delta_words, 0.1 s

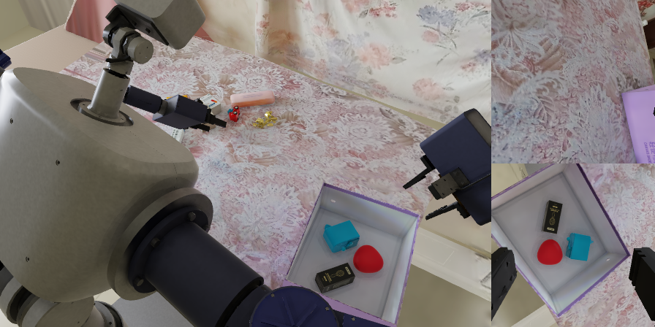R 290 552 392, -44 89 11, -49 -34 80, 53. L -96 777 800, 80 58 15, 57 -66 -49, 82. Camera 946, -1 76 65, 100 1 0

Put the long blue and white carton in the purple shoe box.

R right 0 open 1 L left 4 down 14 near 25 tipnear 3 cw 1 tipleft 9
